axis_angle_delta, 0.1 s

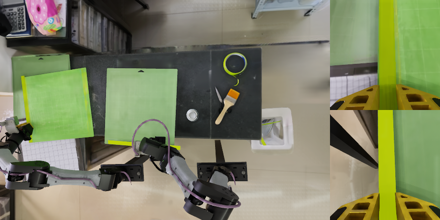R 125 75 18, 3 56 -83, 99 -11 -4, 16. L 254 714 20, 61 6 -79, 8 -100 -1, 16. Camera 289 -211 1055, -1 20 -98, -6 -98 -20

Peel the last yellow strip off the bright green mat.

right position: 0.9 0.9 4.5; rotation: 0.97 -0.12 -0.23 4.7; gripper: 1.3
left position: -0.3 -0.4 -0.8; rotation: -0.56 0.81 0.18 2.3; gripper: 1.2
